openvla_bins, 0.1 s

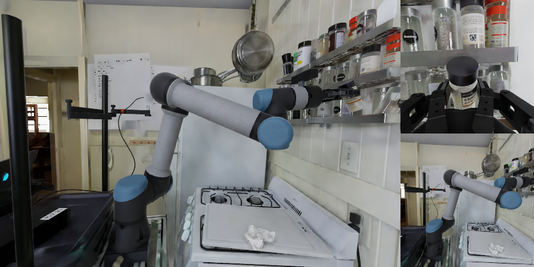R 479 -128 535, 100 -8 4, 4 7 -100, 38. Camera 461, 4 -100 -7

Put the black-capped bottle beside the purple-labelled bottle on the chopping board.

120 121 127 128 128 128 76
